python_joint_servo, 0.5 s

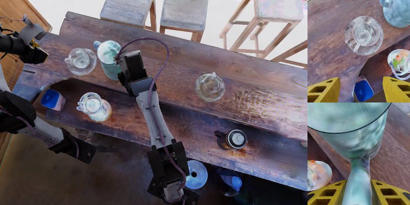R joints 41 114 93 -33 -12 -12, 363 129 293, 29 54 -79, 85 -52 -4, 26. L joints 47 103 102 -82 25 64, 290 450 363, 39 -21 -90, -34 -94 7, 51. Camera 117 -99 1121, 21 9 -97, 40 -91 0
right.servo_j([0.723, 1.990, 1.631, -0.580, -0.212, -0.211])
right.gripper.move(0.026)
left.servo_j([0.821, 1.790, 1.773, -1.429, 0.432, 1.122])
left.gripper.move(0.051)

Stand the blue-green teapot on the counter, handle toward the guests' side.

right.servo_j([0.905, 1.909, 1.590, -0.471, 0.211, 0.318])
right.gripper.move(0.000)
left.servo_j([0.840, 1.751, 1.772, -1.405, 0.393, 1.097])
